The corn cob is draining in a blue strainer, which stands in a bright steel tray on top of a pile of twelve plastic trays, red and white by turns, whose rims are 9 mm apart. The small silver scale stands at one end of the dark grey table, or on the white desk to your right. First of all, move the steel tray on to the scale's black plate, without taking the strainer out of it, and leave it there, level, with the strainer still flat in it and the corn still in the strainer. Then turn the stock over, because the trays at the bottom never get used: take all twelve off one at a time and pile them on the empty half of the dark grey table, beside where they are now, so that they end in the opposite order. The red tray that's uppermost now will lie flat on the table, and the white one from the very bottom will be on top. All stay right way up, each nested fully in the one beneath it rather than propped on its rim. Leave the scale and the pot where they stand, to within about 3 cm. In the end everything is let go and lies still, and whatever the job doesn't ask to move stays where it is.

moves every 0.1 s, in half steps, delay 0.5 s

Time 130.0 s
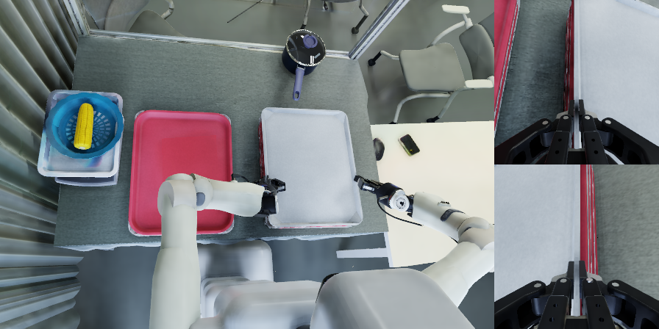C570 R651758327469577556594534505008e665658263 L567758323525577559406534496008e498680287

R502506496 L502506496
R502504496 L500504496
R502504496 L500504496
R502504496 L500504496
R502504496 L500504496
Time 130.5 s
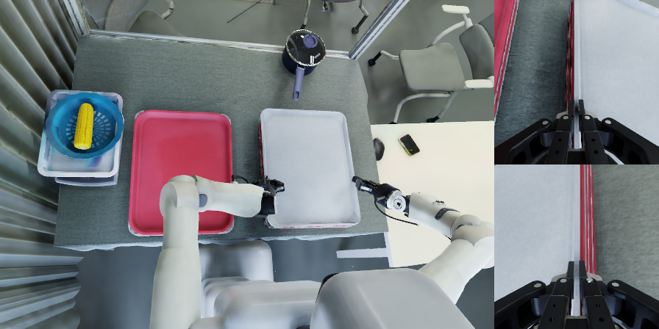C570 R650761327469576557594534505008e664661265 L567761323525576559406534496008e499682286

R500504496
R500502498
hold
hold
R500500500498500500523 L500500500500500500523
R500500500498500500523 L500500500500500500523
R500498502502500500517 L500500500500500500517
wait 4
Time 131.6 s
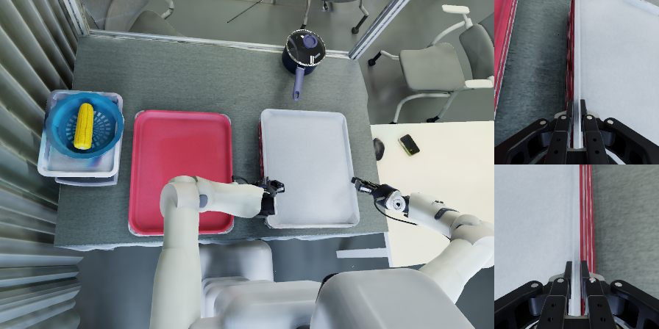C570 R650762327469577555594534504026e664661265 L567762322525577559406534496026e499682286

R502482500 L500480500
R500464500 L500462500
R480460503 L476460507
R454468502 L452468503
R436480501 L432482502
